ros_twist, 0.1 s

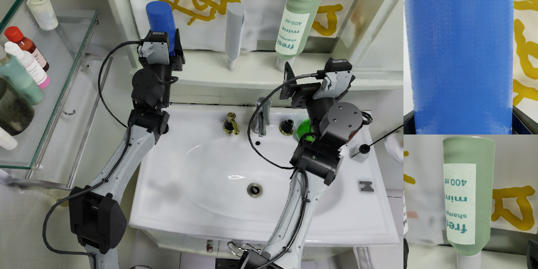R 375 -375 475, 98 -5 18, -5 -100 0, 97. L 562 -57 465, 92 -22 33, -23 -97 1, 66. Camera -33 -81 940, 50 -5 -86, -15 -99 -4

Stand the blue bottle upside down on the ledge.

right_twist: {linear: {x: 0.000, y: 0.000, z: 0.000}, angular: {x: 0.00, y: 0.00, z: 0.00}}
right_gripper: {position: 0.098}
left_twist: {linear: {x: 0.006, y: -0.002, z: -0.021}, angular: {x: 0.01, y: 0.05, z: 0.00}}
left_gripper: {position: 0.058}
